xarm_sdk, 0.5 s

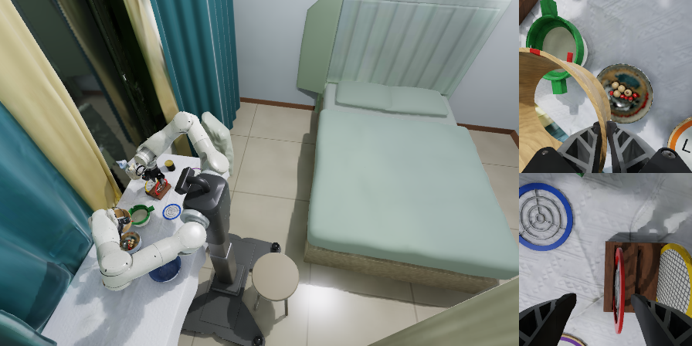R 422 -268 146, 0 1 -100, 97 -25 -1, 53. L 456 120 216, 19 -24 -95, -58 75 -31, 3. Camera -374 658 1519, 10 -62 -78, -99 -16 0
right.set_servo_cartesian([422.4, -268.4, 146.2, -179.7, -0.7, 75.8])
right.set_gripper_position(542)
left.set_servo_cartesian([456.1, 120.2, 215.9, -161.8, 0.2, -142.1])
left.set_gripper_position(33)

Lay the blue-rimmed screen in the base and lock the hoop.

right.set_servo_cartesian([401.8, -243.4, 146.9, -179.9, -1.4, 77.5])
left.set_servo_cartesian([456.3, 120.1, 216.0, -161.9, 0.2, -142.1])
left.set_gripper_position(0)
